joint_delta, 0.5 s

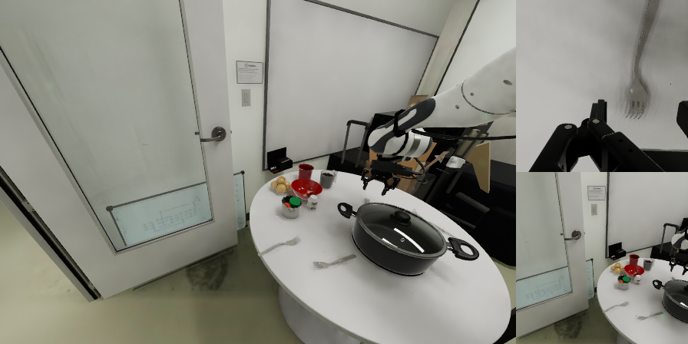R joints 18 77 -43 -81 67 134 20, 650 -191 81, 2 3 -100, 93 35 3, 70. Camera 410 657 537, 72 -51 -47, -57 -82 1

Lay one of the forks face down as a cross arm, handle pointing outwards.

R509504476511481480545501
